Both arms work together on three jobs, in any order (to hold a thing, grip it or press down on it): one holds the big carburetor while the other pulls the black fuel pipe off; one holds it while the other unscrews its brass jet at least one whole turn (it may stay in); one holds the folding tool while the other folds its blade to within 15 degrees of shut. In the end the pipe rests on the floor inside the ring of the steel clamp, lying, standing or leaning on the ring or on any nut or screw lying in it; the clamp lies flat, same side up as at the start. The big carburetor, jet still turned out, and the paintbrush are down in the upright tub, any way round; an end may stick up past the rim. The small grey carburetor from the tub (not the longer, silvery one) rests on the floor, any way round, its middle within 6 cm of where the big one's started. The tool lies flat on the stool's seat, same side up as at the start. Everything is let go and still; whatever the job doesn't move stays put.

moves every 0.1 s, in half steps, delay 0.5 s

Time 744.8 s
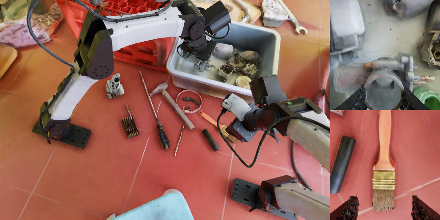C566 R553662309477595521566499576053 L530654373526591531584495447033

R497496499 L482542491489504510490
R499496498 L485540493491504510490
R499496498 L485534493490504508490
R499496498 L487532492492504507490
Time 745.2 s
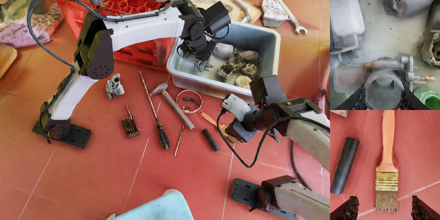C566 R552662308475595520565501576053 L530654373526591531584495447033

L487532492492504507490
L487528494492504507490
L490524495494504506490
L490524495494504506490
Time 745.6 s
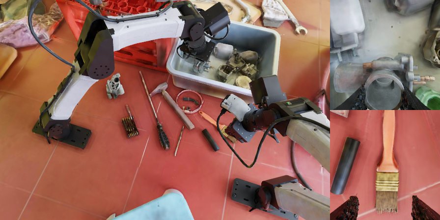C566 R552662308475595520565501576053 L530655373525592530584495447033

L490524495494504506490
L490524495494504506490
L490524495494504506490
L490522495494502506490
